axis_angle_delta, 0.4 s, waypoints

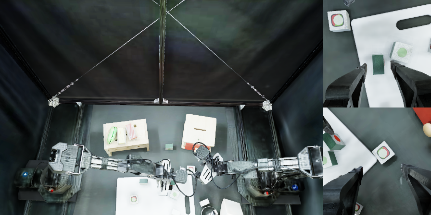R 47 -178 79, 16 48 -86, 77 -61 -20, 60. L -6 -55 64, -5 -43 -90, -100 10 1, 37. Camera -217 3 1228, 45 -1 -89, 1 -100 1

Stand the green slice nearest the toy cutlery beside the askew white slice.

right position: 0.0 0.0 0.0; rotation: 0.75 0.51 -0.42 0.1
left position: 0.0 0.5 -2.8; rotation: 0.99 -0.01 0.14 2.0; gripper: 3.2
